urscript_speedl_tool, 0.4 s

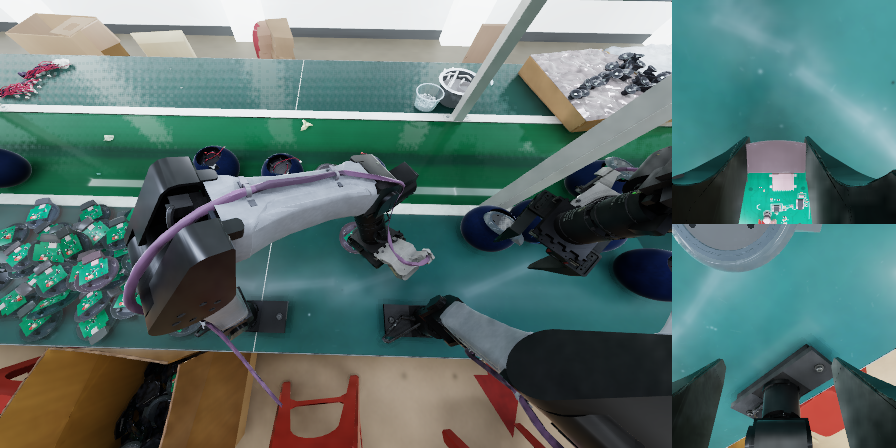R 387 386 104, 14 98 13, 69 0 -73, 76. L 90 480 126, 30 87 -39, -78 -1 -62, 38. Camera 1145, 0 92 39, 100 0 0

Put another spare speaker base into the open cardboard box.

speedl(in_tool([0.000, 0.000, 0.000, 0.00, 0.00, 0.00]), a=5) # right
rq_move(31) # right
speedl(in_tool([-0.063, 0.031, -0.074, 0.15, 0.00, -0.28]), a=5) # left
rq_move(255) # left
